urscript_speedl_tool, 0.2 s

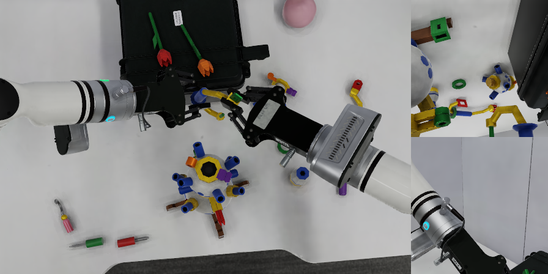R 39 695 247, -79 28 54, 55 -3 83, 13. L -12 771 281, 75 61 26, -18 -19 97, 29. Camera 977, 0 96 27, 100 0 0

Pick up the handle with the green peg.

speedl(in_tool([0.000, 0.000, 0.000, 0.00, 0.00, 0.00]), a=5) # right
rq_move(255) # right
speedl(in_tool([0.002, -0.001, 0.021, 0.00, 0.00, 0.00]), a=5) # left
rq_move(131) # left
